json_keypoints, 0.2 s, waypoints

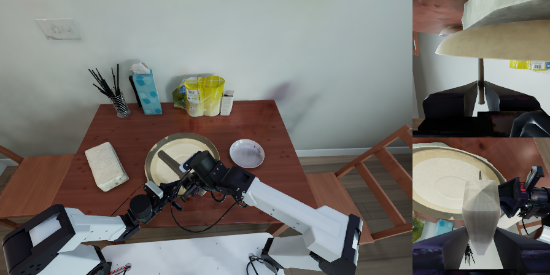R 233 -23 237, 46 50 -73, -73 69 1, 31. L 263 23 143, 73 -67 -15, 67 74 -1, 9. Camera -71 -67 831, 63 -3 -77, -5 -100 0
{"right": {"points": [177.5, -83.5, 324.9, 251.2, -40.7, 236.7, 214.2, -5.8, 237.4]}, "left": {"points": [175.7, 103.3, 160.1, 273.2, 33.9, 142.6, 253.5, 12.4, 142.8]}}

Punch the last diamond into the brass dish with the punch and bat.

{"right": {"points": [177.9, -81.8, 304.6, 238.1, -31.3, 213.4, 223.6, -17.5, 213.6]}, "left": {"points": [175.8, 103.3, 160.1, 270.1, 30.5, 142.6, 256.6, 15.7, 142.8]}}
